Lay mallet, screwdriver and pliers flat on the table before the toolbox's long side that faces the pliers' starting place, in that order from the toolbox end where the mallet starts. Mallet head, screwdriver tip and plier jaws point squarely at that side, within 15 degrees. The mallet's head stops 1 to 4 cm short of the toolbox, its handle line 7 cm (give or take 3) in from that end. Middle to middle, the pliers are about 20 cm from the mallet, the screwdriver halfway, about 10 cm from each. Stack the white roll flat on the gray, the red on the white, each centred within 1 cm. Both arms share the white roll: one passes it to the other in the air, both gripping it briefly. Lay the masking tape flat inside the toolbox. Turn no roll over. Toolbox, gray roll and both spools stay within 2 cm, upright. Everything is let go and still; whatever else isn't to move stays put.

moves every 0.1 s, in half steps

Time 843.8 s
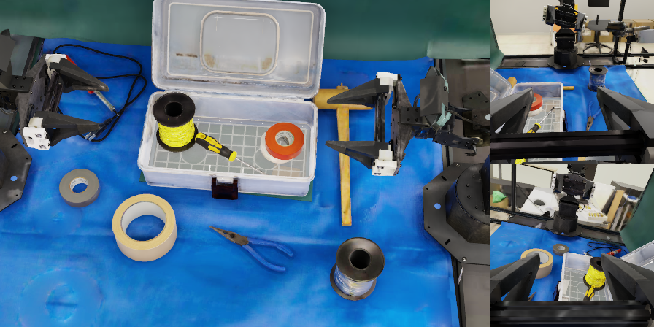C558 R532725412400501507507479597063 L445726420600503491491499400063

R483510508497502486479
R468520518493506473479
R447534532487512455488
R436542541484516445500
R435554549479518436500
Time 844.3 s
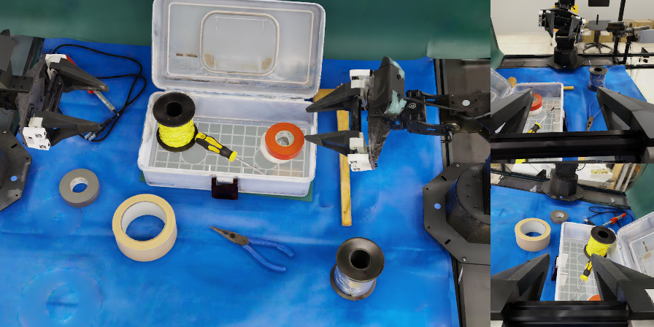C558 R524733417404527512507482598042 L445726420600503491491499400063

R441558553479522434500
R451560552477522434500
R459562553477522434500
R471558551475524436500
R479556549475526436500
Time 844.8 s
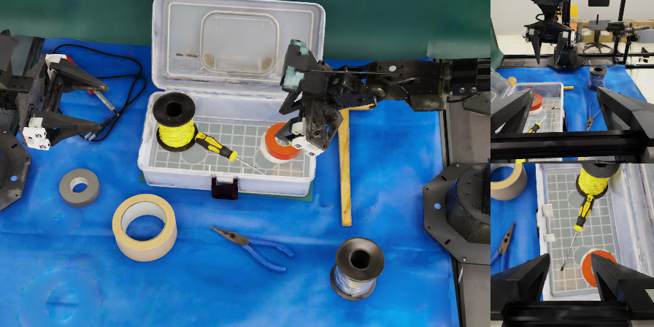C558 R514752429440578516518494598042 L445726420600503491491499400063

R487552546475526438500
R495550543475526438500
R502546540475526440500
R506540538476526442500
R505524530481522454500
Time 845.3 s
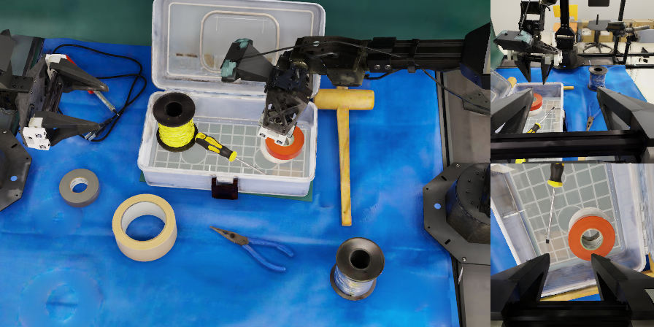C558 R515767438488599505536499593042 L445726420600503491491499400063

R507514523486518463500
R502500514492510483500
R497488508498506496500
R492480505
R494480503
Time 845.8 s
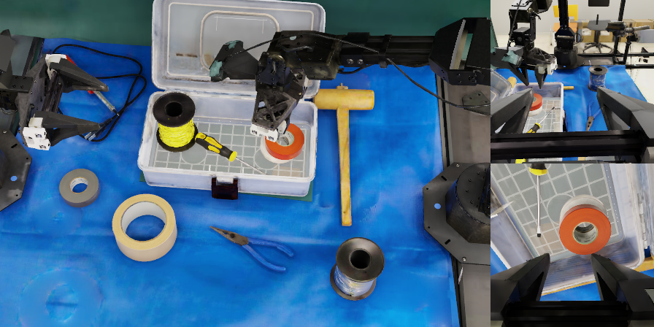C558 R516770440502600500540499591042 L445726420600503491491499400063

R492480505501502506500
R494482503
R494482505
R496486502
R498490500
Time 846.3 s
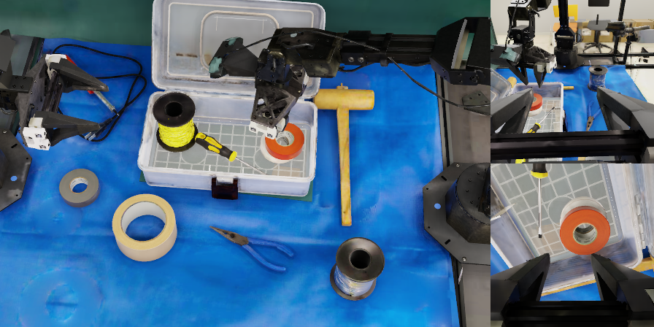C558 R516769440500600500541500591042 L445726420600503491491499400063

R500492502
R500496500
hold
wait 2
R507524489
R514548476
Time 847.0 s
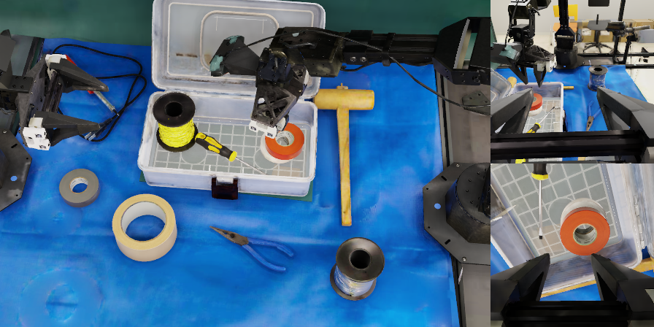C558 R516770440499600501542500591042 L445726420600503491491499400063

R514572476
R512580479
R508584485
R509584489
R506570495499498494500
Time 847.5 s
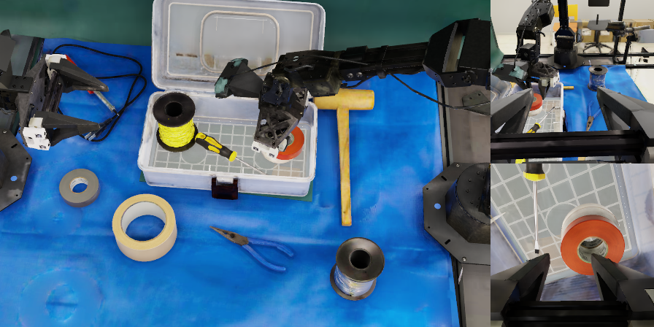C558 R516783439497600501542500591042 L445726420600503491491499400063

R502554500499498494500
R504536500499498494500
R506526497
R506518495
R508516495
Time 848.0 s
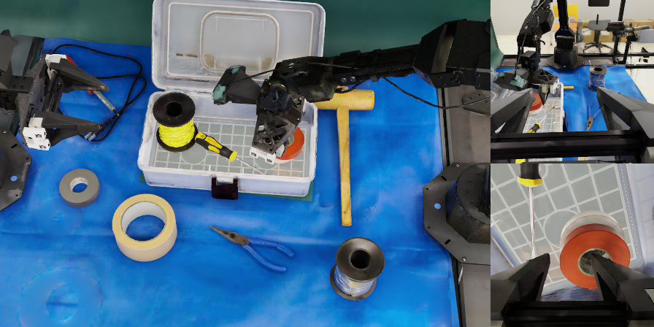C558 R515787439498600501542500591042 L445726420600503491491499400063

R508514495
R506514495
R506512497
R506508497
R506506497
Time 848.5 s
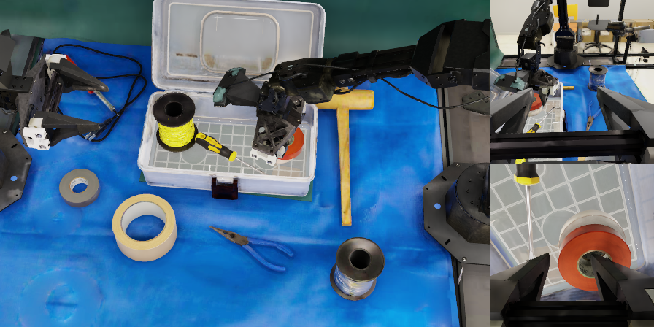C558 R516788439499600501542500591042 L445726420600503491491499400063

R504504496
hold
hold
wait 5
R500500500500500500460
R500500500500500500460
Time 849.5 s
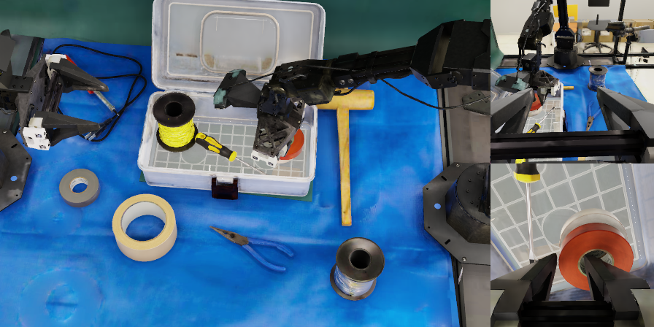C558 R516789438499600501542499591025 L445726420600503491491499400063

R498498500500500500473
R500500500500500500477
R500500500500500500476
R498500500500500500477
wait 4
R500488500
R500476500
R491456493
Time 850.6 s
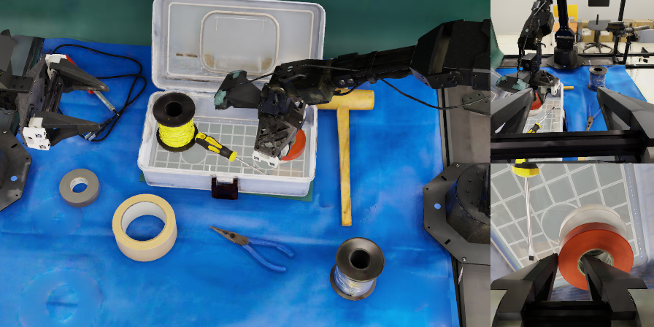C558 R518788438502600500542499591024 L445726420600503491491499400063

R482438486
R466404467503500506490
R454380451503500508490
R437392416501500506490
R424410394501500506490
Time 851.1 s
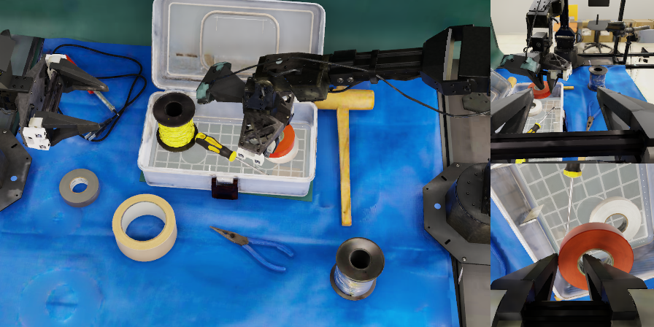C558 R509771427502600500542499591024 L445726420600503491491499400063

R416446376501498506490
R412478373
R414510377
R414528379
R419552386
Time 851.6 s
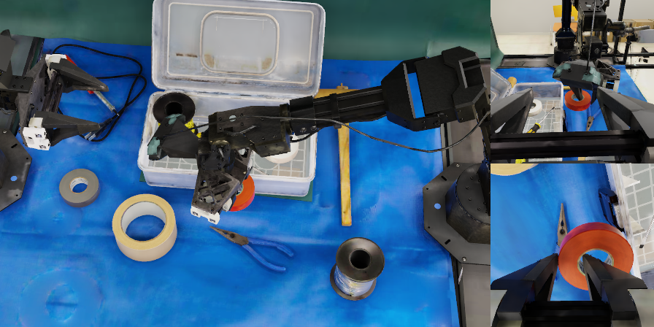C558 R493771402501600501541499591024 L445726420600503491491499400063

R422566390
R427572401
R434570411
R449558437499502506490
R465548459499502506490
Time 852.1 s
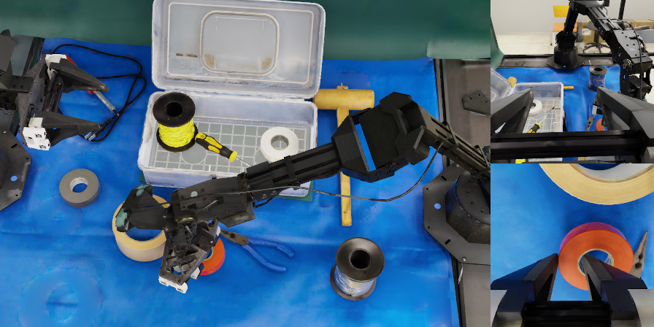C558 R480791380502600501541498591024 L445726420600503491491499400063

R476528482499502506490
R483516494499502506490
R486498500499502506490
R490498499
R492500501
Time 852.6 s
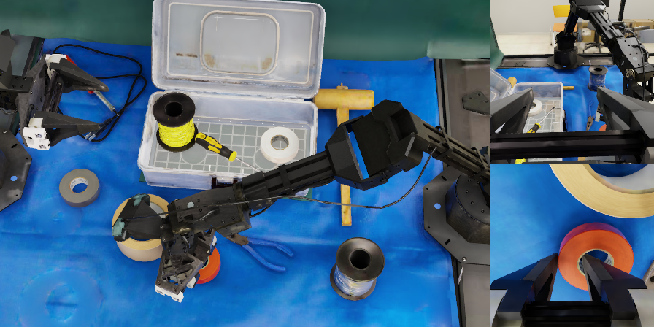C558 R478794379501600501541499591024 L445726420600503491491499400063

R492498499
R494500501
R492498501
R494498499
R492498501
R494498501
R494498501
R494498501
R494498499
R494498501
R494498501498502502522
R494498499498500502522
R494498501498502502517
R494490501
R494490501
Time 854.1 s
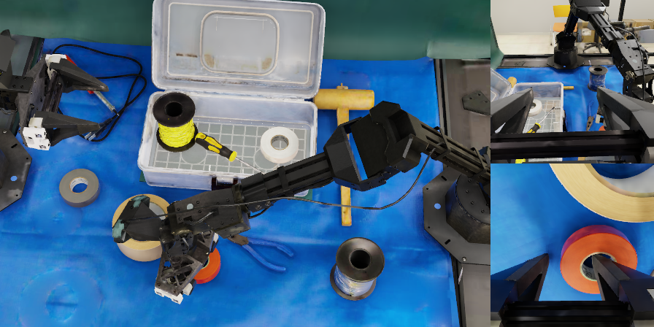C558 R478796378501600500541499591044 L445726420600503491491499400063

R496490500
R496490500
R494492503
R496492500
R498476502
R498462500
R508442515500498502500
R517432530500494504500
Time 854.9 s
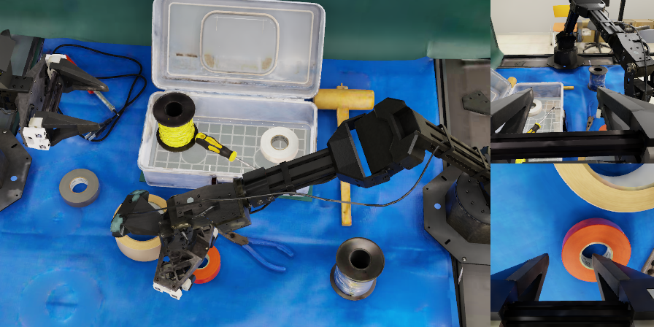C558 R478789379500600500541500591044 L445726420600503491491499400063

R541424564500488502500
R564422592502484500500
R577424612502484498500
R585430617502482498500
R592450623502482498500
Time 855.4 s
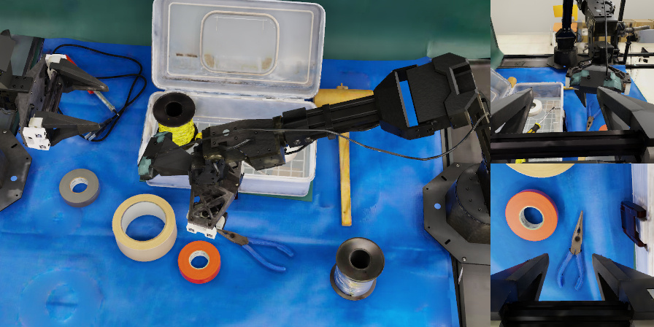C558 R491772399498600500529500596044 L445726420600503491491499400063

R596464624502482498500
R598490626502482496500
R598506626500482496500
R596534620500482496500
R591552617500482496500
